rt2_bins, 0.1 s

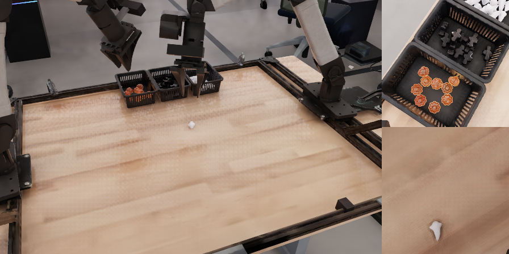R 107 -50 90, -39 25 -89, 54 84 1, 42. L 241 115 142, 25 -45 -86, -86 -51 2, 38. Camera -727 264 595, 77 -29 -57, -35 -94 0

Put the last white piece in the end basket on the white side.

0 127 129 126 128 128 129 109 127 129 129 128 128 127 120
